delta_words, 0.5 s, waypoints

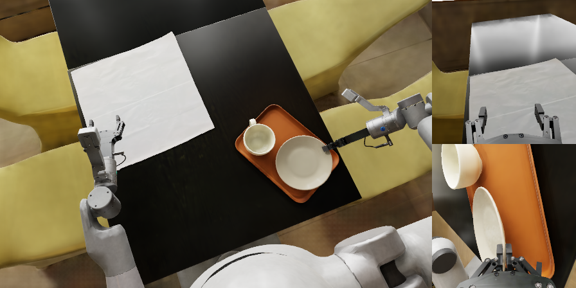R 353 937 258, -74 64 -22, 56 76 34, 4. L -328 847 311, -20 26 95, 98 2 20, 70. Camera 1009, 0 96 28, 100 0 0

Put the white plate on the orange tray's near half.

R right 5 down 33 away 7 tipaway 0 close 4
